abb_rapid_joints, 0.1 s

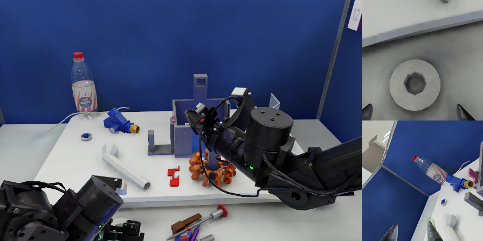R joints 51 73 30 50 18 53, 298 -28 195, 84 53 7, 35 -43 -83, 26. L joints -56 59 20 -14 -31 -33, 197 143 -6, 68 -18 -71, -25 -97 0, 78. Camera -209 29 465, 88 -6 -48, -7 -100 0
T_ROB_R: MoveAbsJ [51.0,72.9,29.6,50.1,18.4,52.9], vmax, fine, tool0;
T_ROB_R: g_MoveTo 26.0;
T_ROB_L: MoveAbsJ [-56.2,59.4,19.6,-13.8,-31.2,-32.7], vmax, fine, tool0;
T_ROB_L: g_MoveTo 77.8;

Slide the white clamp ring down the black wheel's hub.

T_ROB_R: MoveAbsJ [51.1,73.1,29.5,53.7,19.4,50.8], vmax, fine, tool0;
T_ROB_R: g_MoveTo 26.5;
T_ROB_L: g_MoveTo 78.1;
